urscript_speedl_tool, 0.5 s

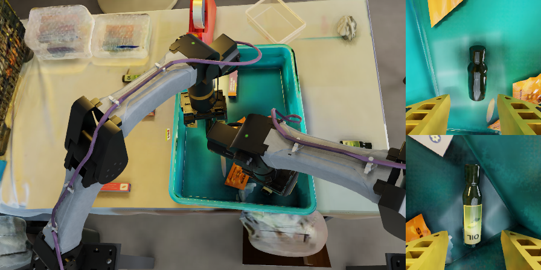R 66 797 191, 21 98 0, 82 -18 -55, 52. L -84 802 335, 0 99 -16, 100 1 7, 46. Camera 846, -11 93 35, 99 12 0

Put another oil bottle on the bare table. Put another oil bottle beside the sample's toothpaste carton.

speedl(in_tool([-0.001, -0.001, 0.000, 0.00, 0.00, 0.00]), a=5) # right
rq_move(112) # right
speedl(in_tool([0.001, -0.001, -0.001, 0.00, 0.00, 0.00]), a=5) # left
rq_move(126) # left
